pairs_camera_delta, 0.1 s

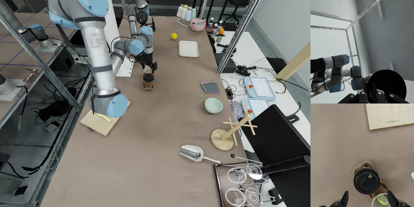R -55 -257 1056, -1 59 81, -83 -46 33, 88. L -98 -649 1078, -1 27 -96, -16 -95 -27, 16. Camera 914, 1 -57 -82

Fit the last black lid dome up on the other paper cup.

R: position x=+0 y=+0 z=+0 grip=-1 | L: position x=-2 y=-2 z=+0 rotation rx=-1.4 ry=-0.1 rz=-0.2 grip=-15
